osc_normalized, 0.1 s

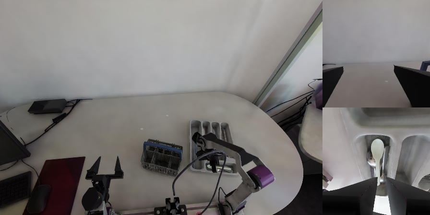R 221 -296 77, -11 -49 -86, 98 -20 -1, 16. L 236 284 224, 100 -6 3, -6 -100 -2, 87. Camera -56 38 906, 66 -4 -75, -8 -100 -2

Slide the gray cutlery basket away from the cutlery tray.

[0.036, 0.058, 0.046, 0.059, -0.027, 0.000, 0.07, 0.000, 0.000, 0.000, 0.000, 0.000, 0.000, -1.00]
